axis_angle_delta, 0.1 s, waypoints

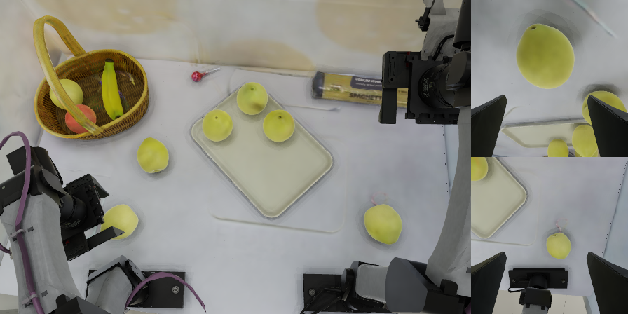R 272 -270 310, 43 1 -90, -1 -100 -1, 86. L 142 278 102, -1 -2 -100, 88 47 -2, 87. Camera -2 -22 885, 33 5 -94, 2 -100 -5

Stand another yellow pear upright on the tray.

right position: 0.0 0.0 0.0; rotation: 0.30 0.13 0.94 0.6; gripper: 8.7
left position: -1.0 -0.3 -3.1; rotation: 0.55 0.52 -0.65 0.7; gripper: 8.7
